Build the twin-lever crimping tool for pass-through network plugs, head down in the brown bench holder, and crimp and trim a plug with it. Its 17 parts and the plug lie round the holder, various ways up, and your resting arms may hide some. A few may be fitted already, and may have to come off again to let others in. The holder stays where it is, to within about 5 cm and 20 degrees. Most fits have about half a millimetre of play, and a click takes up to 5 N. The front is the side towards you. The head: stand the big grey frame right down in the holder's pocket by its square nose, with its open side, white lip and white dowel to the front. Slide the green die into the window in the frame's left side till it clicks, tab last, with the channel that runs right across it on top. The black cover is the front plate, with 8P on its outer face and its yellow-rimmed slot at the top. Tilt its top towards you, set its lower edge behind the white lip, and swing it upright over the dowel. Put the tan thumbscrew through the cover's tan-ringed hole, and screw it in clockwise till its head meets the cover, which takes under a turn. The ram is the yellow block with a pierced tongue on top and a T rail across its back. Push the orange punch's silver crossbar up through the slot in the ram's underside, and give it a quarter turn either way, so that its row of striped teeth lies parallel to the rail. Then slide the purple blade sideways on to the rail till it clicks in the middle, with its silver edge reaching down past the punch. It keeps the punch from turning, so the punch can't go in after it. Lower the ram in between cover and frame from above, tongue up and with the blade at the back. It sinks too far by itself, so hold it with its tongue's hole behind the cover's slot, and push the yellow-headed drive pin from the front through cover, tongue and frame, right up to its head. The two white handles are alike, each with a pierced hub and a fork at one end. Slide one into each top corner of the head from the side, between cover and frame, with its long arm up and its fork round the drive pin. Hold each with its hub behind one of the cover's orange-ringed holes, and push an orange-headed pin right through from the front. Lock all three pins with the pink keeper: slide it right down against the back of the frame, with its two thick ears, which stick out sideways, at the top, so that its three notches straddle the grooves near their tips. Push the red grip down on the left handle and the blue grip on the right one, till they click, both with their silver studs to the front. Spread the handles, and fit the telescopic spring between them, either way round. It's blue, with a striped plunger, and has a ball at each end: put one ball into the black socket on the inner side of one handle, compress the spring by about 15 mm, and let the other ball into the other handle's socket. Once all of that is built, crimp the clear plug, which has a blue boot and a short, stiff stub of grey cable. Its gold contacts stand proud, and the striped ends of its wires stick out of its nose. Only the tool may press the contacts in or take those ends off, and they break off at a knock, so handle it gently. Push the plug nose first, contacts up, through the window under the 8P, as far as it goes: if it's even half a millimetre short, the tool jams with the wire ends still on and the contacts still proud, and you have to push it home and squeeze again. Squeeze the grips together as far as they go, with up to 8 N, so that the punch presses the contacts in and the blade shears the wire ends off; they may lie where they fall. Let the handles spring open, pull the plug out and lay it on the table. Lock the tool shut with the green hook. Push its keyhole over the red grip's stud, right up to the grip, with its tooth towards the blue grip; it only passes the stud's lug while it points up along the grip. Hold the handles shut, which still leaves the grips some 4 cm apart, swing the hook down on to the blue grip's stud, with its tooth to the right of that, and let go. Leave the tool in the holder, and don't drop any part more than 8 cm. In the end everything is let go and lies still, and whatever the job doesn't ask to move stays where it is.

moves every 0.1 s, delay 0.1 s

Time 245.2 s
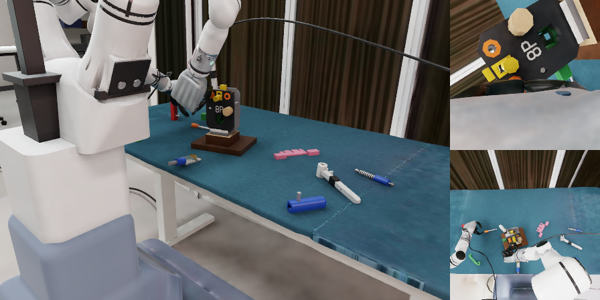C520 R491556501552540575442581497000e490449435 L470585565540589479547500588028e399490516

R500500502
R501500504
R501499503
R501499502
R501500501
hold
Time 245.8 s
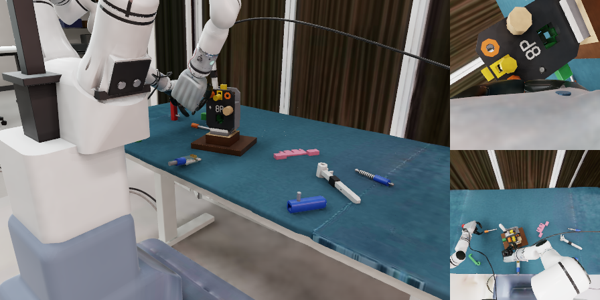C520 R491556502552540575442581497000e489450435 L470585565540589479547500588028e399490516

R499500496
R497500493
R495500486500502501500
R493499483
R500500483501506505514
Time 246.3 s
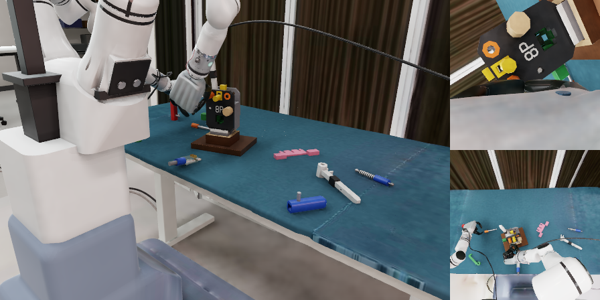C520 R490557498552540576442581497000e491449434 L470585565540589479547500588028e399490516

R508501487502510509506
R516503488502514512500
R517503488503515513500
R518503488503515514500
R518504488503515514505
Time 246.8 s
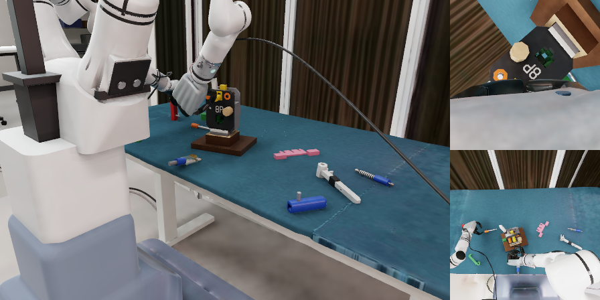C520 R495558491558546567430570512003e500451432 L470585565540589479547500588028e399490516

R518503488503514514507
R518504487503514515506
R518503488503514514505
R518504487503514514500
R518503488503514514500e529516482
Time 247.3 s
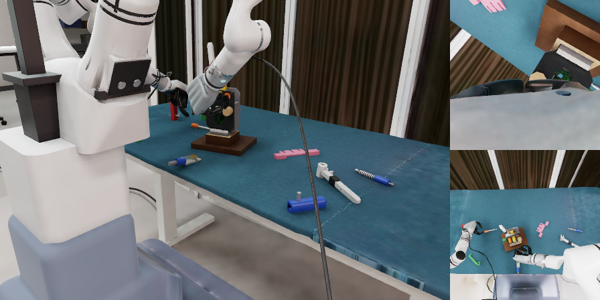C520 R504560485560558555421551534003e514459428 L470585565540589479547500588028e399490516

R518504487503514514500
R518502488504514514500
R519503488504514514500
R518504488504513514506
R517504488504513514506
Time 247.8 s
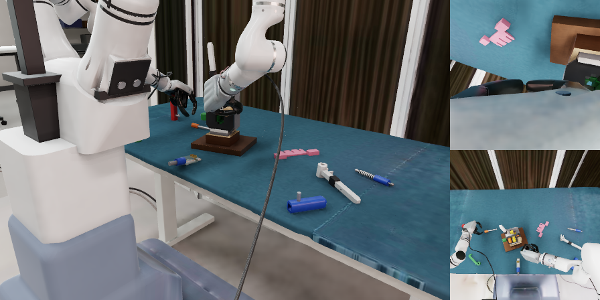C520 R513562478556570544422528556004e526467419 L470585565540589479547500588028e399490516

R517504488503513514508
R517503488504512514507
R518503488504512514505
R518504487504513514500
R518503487504513514500
